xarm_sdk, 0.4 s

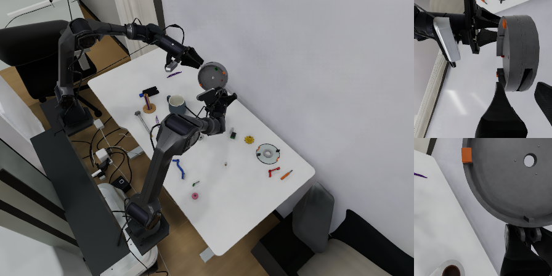R 529 -55 271, 72 65 -24, 64 -50 59, 22. L 492 57 373, 43 -84 -34, 77 53 -35, 41. Camera -2 -611 1095, 34 43 -84, 78 -62 0
right.set_servo_cartesian([529.4, -55.0, 270.8, 111.6, -50.4, 114.8])
right.set_gripper_position(187)
left.set_servo_cartesian([491.8, 56.8, 373.2, -134.4, 60.8, 166.4])
left.set_gripper_position(347)

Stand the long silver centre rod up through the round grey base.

right.set_servo_cartesian([538.0, -134.8, 229.1, 127.7, -25.5, 93.3])
right.set_gripper_position(0)
left.set_servo_cartesian([437.1, 41.1, 303.6, -170.6, 56.7, 116.2])
left.set_gripper_position(288)
